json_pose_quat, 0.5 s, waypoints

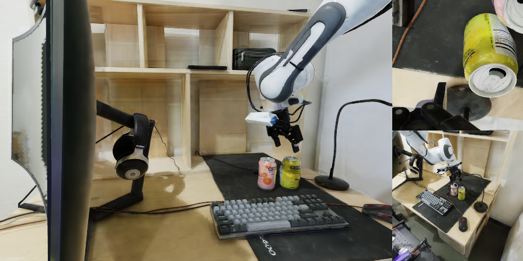R 657 -69 166, 5 -35 -93, 99 15 -1, 88. Camera 11 383 351, 98 -15 -16, -15 -99 0
{"arm": {"position": [0.657, -0.069, 0.166], "rotation": [0.134, 0.640, 0.747, -0.121], "gripper": 0.088}}

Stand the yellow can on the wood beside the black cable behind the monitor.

{"arm": {"position": [0.665, -0.093, 0.091], "rotation": [0.134, 0.640, 0.748, -0.115]}}
